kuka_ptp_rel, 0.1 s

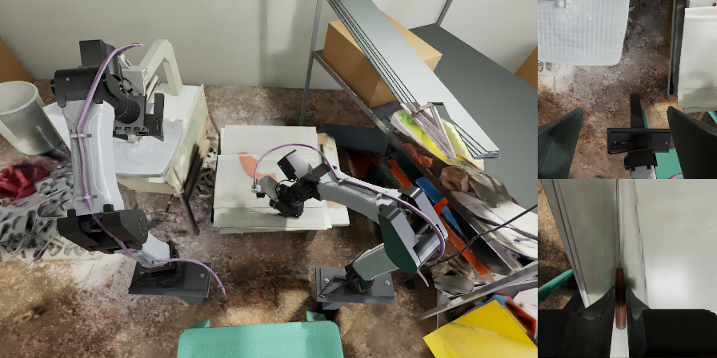R joints 41 85 50 -36 -20 -39, 192 -56 54, 1 46 -89, 99 -11 -5, 10. L joints 12 86 111 -87 5 9, 277 318 311, 48 1 -88, 2 -100 -1, 87. Camera -173 2 879, 51 0 -86, 3 -100 2

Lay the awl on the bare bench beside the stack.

R: PTP_REL {A1 -0.04, A2 -0.73, A3 0.80, A4 -1.32, A5 -0.11, A6 0.04}
R: GRIP(0.0)
